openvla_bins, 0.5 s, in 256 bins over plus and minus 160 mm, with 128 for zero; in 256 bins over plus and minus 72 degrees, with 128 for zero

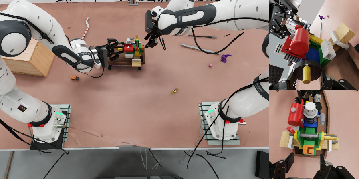R 73 -288 994, -46 33 83, -1 -93 36, 58. L -77 -272 1043, 89 -30 35, 2 79 61, 56. Camera 1027, 0 -37 -93

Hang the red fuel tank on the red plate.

121 135 143 128 128 128 167 128 128 128 128 128 128 47
